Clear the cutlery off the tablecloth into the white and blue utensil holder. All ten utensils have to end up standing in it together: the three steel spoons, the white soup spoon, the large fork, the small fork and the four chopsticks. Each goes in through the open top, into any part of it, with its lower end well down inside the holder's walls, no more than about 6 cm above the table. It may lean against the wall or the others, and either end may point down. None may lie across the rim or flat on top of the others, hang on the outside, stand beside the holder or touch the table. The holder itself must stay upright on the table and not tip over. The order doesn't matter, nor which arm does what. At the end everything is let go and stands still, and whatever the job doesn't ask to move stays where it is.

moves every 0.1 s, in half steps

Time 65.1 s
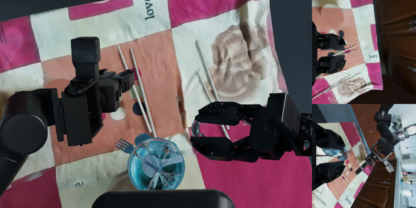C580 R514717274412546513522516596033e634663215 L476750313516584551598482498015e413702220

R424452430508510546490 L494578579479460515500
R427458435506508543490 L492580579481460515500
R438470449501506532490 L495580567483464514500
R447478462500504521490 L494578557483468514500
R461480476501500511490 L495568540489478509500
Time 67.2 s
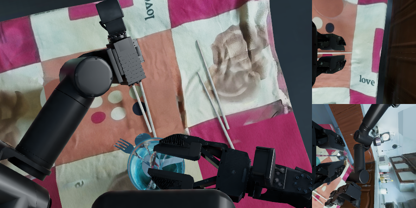C580 R496707260404518519522518596033e630671206 L474778333487592536593499536015e438701242

hold
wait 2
R500518500 L499510498
R500536500 L499518496500498500500
R502572501 L500528494
R502596501 L504534495
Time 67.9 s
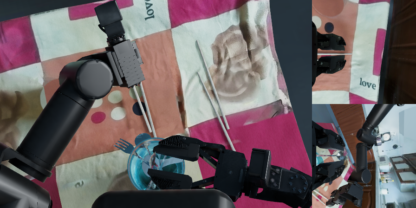C580 R496716260403517519522517596033e628675206 L473782333486592536593499537015e438702242

R502610501 L506530495
R502608501e459560478 L503524497e500492508
R502590501e461550478 L504516499e495490511
R502572501 L498508501
R500546500 L496506499500498500485
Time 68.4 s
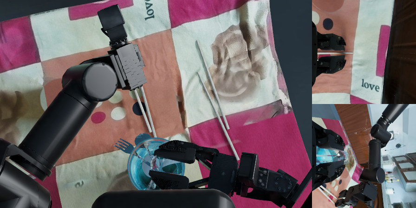C580 R496737260404518519522518596033e620686203 L475786333487592537593499537012e439701243

R500532500 L497506497498498499485
R500514500 L495508494498500501491
R501506498 L495508494
L495508494
L495508494
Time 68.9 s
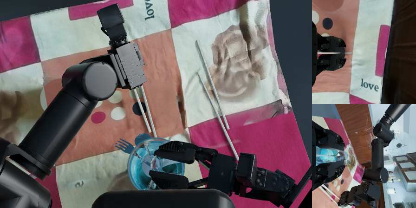C580 R496740260404518519523518596033e619688202 L475786333487592536593498537004e439700243

L495508494
L495508494
L495508494
L495508494
R500500500500500500514 L495494494
R502500501500500500512 L495480494
R513494498500500500510 L495440490503504503496
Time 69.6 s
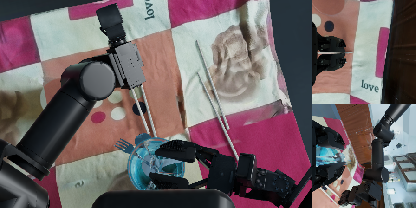C580 R497740260403518519522518596041e620687203 L473783332485592536593501537004e436700242

R524488495 L496408486508508502496
R552472507497502497500 L492394477517524507496
R575458520493504496500 L487388467523538513496
R582462553484506485500 L486392456529546515496
R579472579472508473500 L489394453532550511496
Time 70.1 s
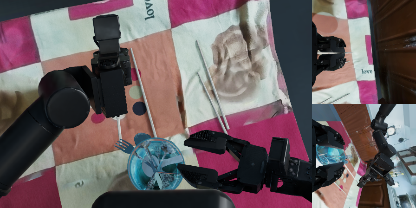C580 R513734267406527521528527592043e629672209 L471756324491582556599505510004e416698232

R564484596471510464480 L493396446531548507496
R551496598469510462480 L493394444530546503496
R539510601472510461484 L499394439528544496496
R533520608474512459493 L498392437529540492496
R525530607477512458500 L505396433531534488496
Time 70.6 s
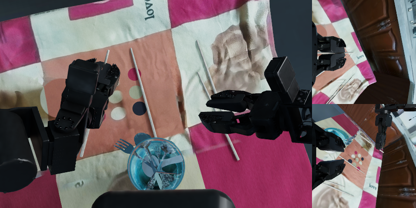C580 R524737291424563517551541576024e633657238 L471728309520564575596504471004e392685213

R523540609479512457500 L511400426530532484496
R520554602479514457500 L525408420529528477496
R521564600480516455500 L530414419531522473496e464428386
R513572591478518452500e350426650 L548434412529518471496e484450404
R504574593480520453500e341464625 L559448413528512469496
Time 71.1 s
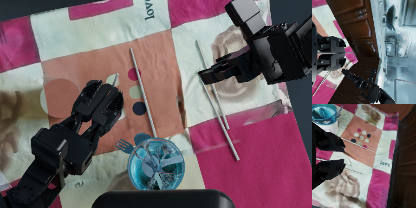C580 R528752315457590509576530557024e606632284 L479704291547531583588496452004e382670187

R499578589484522454500 L570472416525508465496
R499582583484524454500 L572488425522504467496
R495580569487522459500 L567506440515502475496
R492576564490522462500 L561510455509500484496
R495570544493518473500 L543510473503500490496
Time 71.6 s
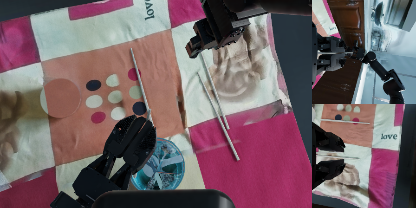C580 R526771332494600501593505537024e569640301 L495702276553506584584486448004e388680179

R494562534497512482500 L530506484
R503546518498506491500 L514504494
R500532508 L505500497
R501514502
R499504498e504514499
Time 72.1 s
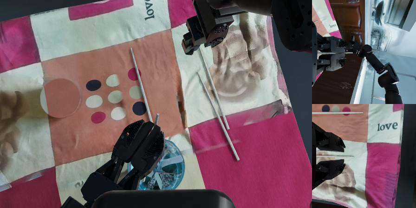C580 R526780336500600501594500534024e560650301 L498702275553506584584485448004e390683179

Re506510500
R497502497
hold
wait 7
R504494495499502498500 L501518502
R505490491 L501534502
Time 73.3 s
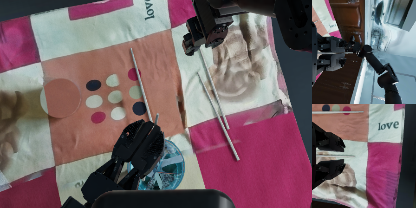C580 R527780335501600500594499533024e561650301 L498704275553505584584485448004e391684178

R507486475492504498500 L503570503
R513484464487508496500 L503594505
R513494464485506496500 L501608502
R511506470485504496500e503528497 L502604501
R507514481490502497500e503534497 L502586499e539538488
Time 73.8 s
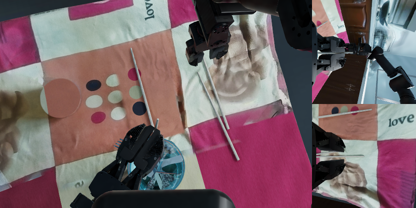C580 R529778327505599489595499530024e562651301 L498726276554505584584485447004e398693178

R500514492494502500500 L502570499e535532487
R499506498 L500544500
L500528500
L501510502
Re511506499 L501506502
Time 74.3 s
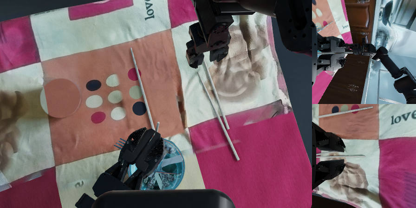C580 R529780327505599487595499530024e561654301 L498735276553505584584485448004e402697176

Re511506499
hold
hold
hold
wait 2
R502508509
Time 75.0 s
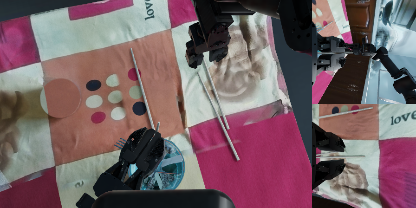C580 R529780327504599487596500529024e562656300 L498735276554505584584485448004e402697176

R502516515500498500500
R499524518
R499528516
R501526511501498498500
R503522505
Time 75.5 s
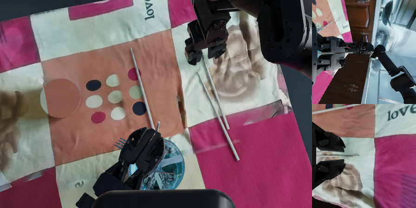C580 R529785330505599487595500531024e556662299 L498735276553505584584485448004e402697176

R501514502e504520495
R502510501e509514496
R494504498499502504477
R496502499501500502477
R498500499500500500485
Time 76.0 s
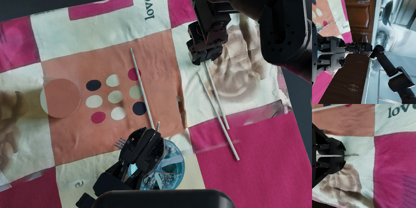C580 R530787330505599487595500531004e556665298 L498735276553505584584485448004e402697176

hold
hold
hold
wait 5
R500488500 L498500499502500501514
R500474500 L499500498502500501513
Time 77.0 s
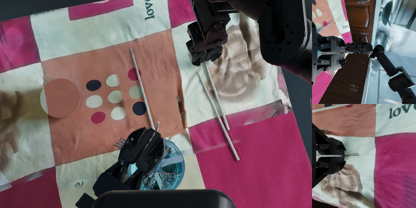C580 R530786330505599486595499531004e558663298 L498735276553505584584485448009e402696176

R498438501503500503497 L492494493500500500511
R495410496505498506497 L482486491500500500505
R490390483508488515497 L454476495496498499500
R484384468512480524497 L432468503492496500500
R482384455516474532497 L428476533479490500500
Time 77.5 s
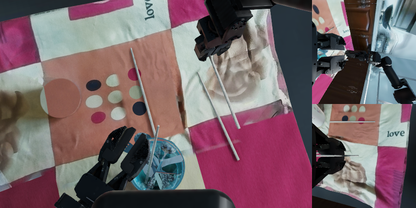C580 R530763326495600494592507539005e580644298 L487731277551510585585482451016e395689176

R478388448519472537497 L432488562466486501500
R475392436520472539497 L449498577460484501500
R472396431522474540497 L465508579460482503500
R468402424523474542497 L481518580460484503500e511532547
R468406422523474542497 L491524583462484503500
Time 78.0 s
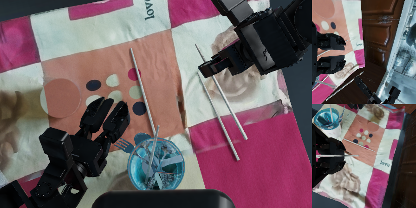C580 R526738311461592508574526562005e614637279 L477738294537546581592469476016e392687186

R468410418523476542497 L497530582461482505506
R466412417526478541497 L501538582460484507506
R463420412526478541497 L510542582462486510505
R459424411528478541497 L510546580461484512500
R457430411528480541497 L518552574461484512500
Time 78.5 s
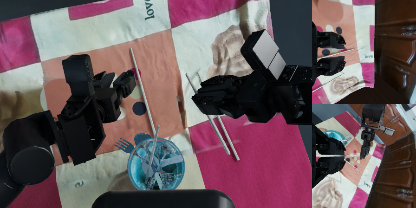C580 R518718291429568517548531582005e633650246 L477752313519576562597474502022e407700213

R454436408528480541497 L522558569461486512500
R452444407526482541497 L523564563463486514500
R448450408526482541497 L520566560464484517500
R447460412523484536497 L523564548468486518500e601482598
R449468417520486533497 L520560539470486516500
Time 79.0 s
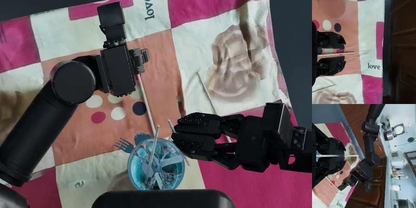C580 R505706270408536517525518595005e635659217 L482769327500594534597492522022e430700240

R454476428512490524497 L515554527480490513500
R459484440504494516497 L510550522487494509500
R467488461504498509497 L503538511494496505500
R478488477 L501524504
R489492488e504496522 L499512502e499488510
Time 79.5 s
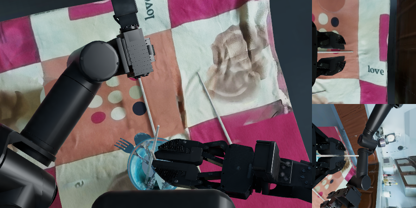C580 R498703260405526515520516597005e635660218 L484778330494596526596498527022e441696248

R495494496e503494518 L500504500e497488512
L493500502
L496502499
hold
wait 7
R500516500 L496508499498498501500
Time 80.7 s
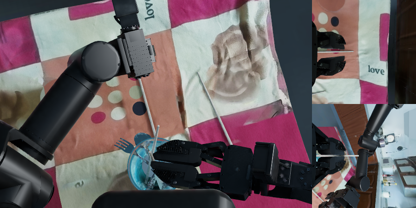C580 R497703259404525515520516597005e635661220 L484779330493596526596499527022e441695249

R500534500 L494516498
R502570501 L496524501500498500500
R502594501 L498528501
R502608499e480562498 L499528498
R499604498e473572471 L502522499500498500500
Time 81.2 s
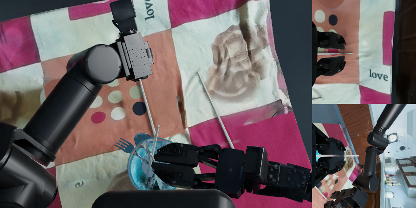C580 R498722260404525515519515597005e633669223 L482785330493596526596499529022e442695249

R499586498 L502514501
R500568500 L504510499e497488510
R500544500 L502506501500500500478e495486511
R500528500 L495500503499502502478
R500514500 L496502501499500502485
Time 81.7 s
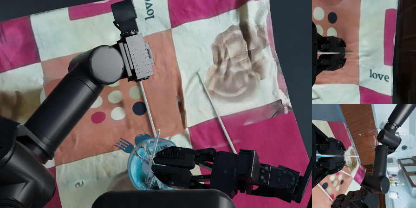C580 R497735259404525515519516597005e628679217 L483787330493596526596499529004e442694251

R501506502 L498500499
hold
hold
hold
hold
